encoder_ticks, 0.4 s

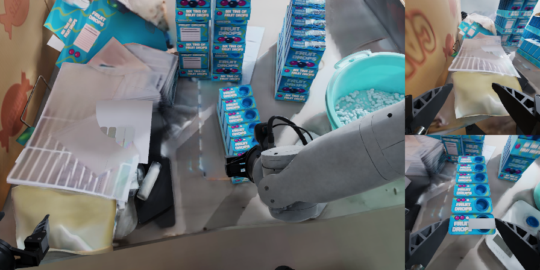R joints -150 59 116 -123 148 -22 -42, 418 -161 89, 57 -2 -82, -4 -100 0, 82. L joints 116 -80 -123 -134 6 50 -51, 359 299 141, 78 -23 -58, -27 -96 1, 82. Camera 106 12 794, 49 -10 -87, -19 -98 0
342,2720,3372,647,3735,1798,1571,82,3364,1137,645,524,2111,2621,1466,82

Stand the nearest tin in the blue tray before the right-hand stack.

327,2725,3370,656,3730,1792,1575,58,3364,1137,645,524,2111,2621,1466,82
